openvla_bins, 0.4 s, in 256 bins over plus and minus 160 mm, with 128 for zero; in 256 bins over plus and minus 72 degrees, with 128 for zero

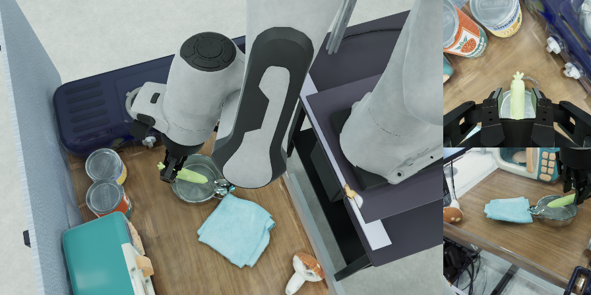R -90 35 844, -23 48 85, 28 -80 53, 40. Camera 847, 0 -41 -91

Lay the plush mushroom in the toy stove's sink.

135 127 109 128 129 124 131
